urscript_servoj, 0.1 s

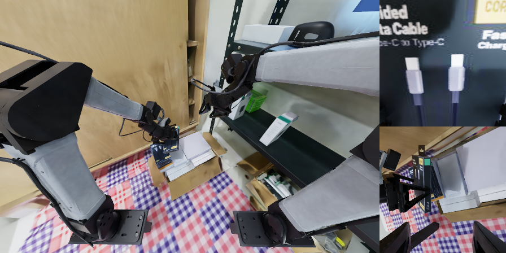R joints 16 97 80 -49 -26 16, 359 -67 568, 23 53 -82, 16 -85 -50, 56. L joints -11 110 57 -22 25 -14, 344 110 393, 15 -46 -87, -5 -89 46, 84. Camera -6 0 863, 69 1 -72, 1 -100 0
servoj([0.2829, 1.6847, 1.4024, -0.8611, -0.4601, 0.2859]) # right
rq_move(109) # right
servoj([-0.1930, 1.9157, 0.9903, -0.3805, 0.4383, -0.2384]) # left
rq_move(37) # left

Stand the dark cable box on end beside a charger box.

servoj([0.2978, 1.7940, 1.3806, -0.7487, -0.6393, 0.3115]) # right
servoj([-0.1780, 1.8746, 0.9853, -0.3282, 0.6245, -0.0788]) # left
rq_move(84) # left
